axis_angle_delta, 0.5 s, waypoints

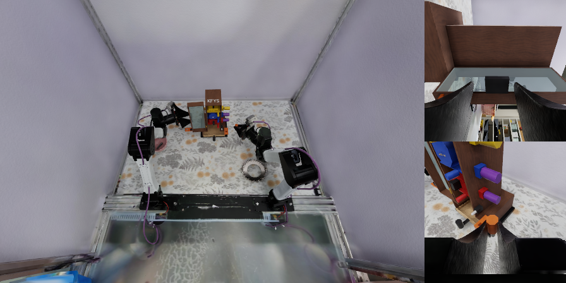R 400 -121 160, 76 65 0, 65 -76 0, 17. L 462 155 171, 41 -91 0, 0 0 100, 65. Camera -173 -1 957, 51 2 -86, 1 -100 -2

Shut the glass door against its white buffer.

right position: -0.4 -0.1 -0.3; rotation: -0.62 -0.50 -0.60 0.6; gripper: 0.0
left position: 0.6 -0.2 0.2; rotation: 0.00 0.00 1.00 1.2; gripper: 6.6
